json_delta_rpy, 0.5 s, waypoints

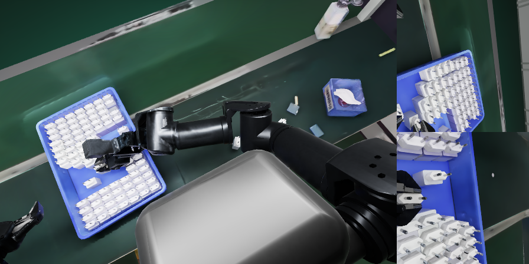R 391 250 88, 9 79 -60, 99 -11 0, 14. L 345 433 220, 76 -23 -61, -28 -96 1, 107. Camera 129 8 841, 28 -14 -95, -46 -89 0

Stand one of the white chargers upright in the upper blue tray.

{"right": {"position": {"x": 0.8, "y": 0.7, "z": -3.0}, "rotation": {"roll": 0.2, "pitch": -0.1, "yaw": 0.1}, "grip": 0.00}, "left": {"position": {"x": 0.0, "y": -0.1, "z": 0.0}}}
